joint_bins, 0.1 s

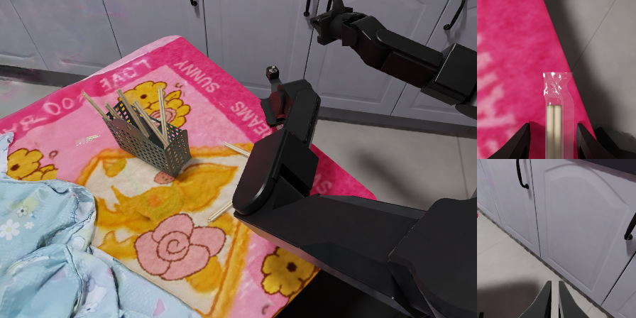R joints -14 33 14 -94 -30 -31 31, 526 -397 153, 89 -27 -36, -28 -96 0, 5. L joints 44 9 -76 62 44 37 -59, 460 -156 14, 37 -20 -91, -50 -87 -1, 34. Camera 114 388 739, 38 -43 -82, -75 -66 0

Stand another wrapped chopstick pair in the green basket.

128 128 128 128 128 128 128 13 128 128 128 128 128 128 128 76
